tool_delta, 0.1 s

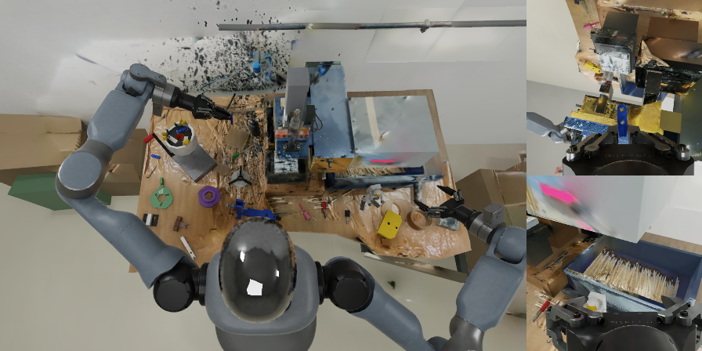R 554 1000 316, -41 60 69, 87 2 50, 103. L -127 865 545, 91 40 -15, 6 23 97, 13. Camera 1283, -1 93 36, 100 1 0

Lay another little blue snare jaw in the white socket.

L507498498500506503487
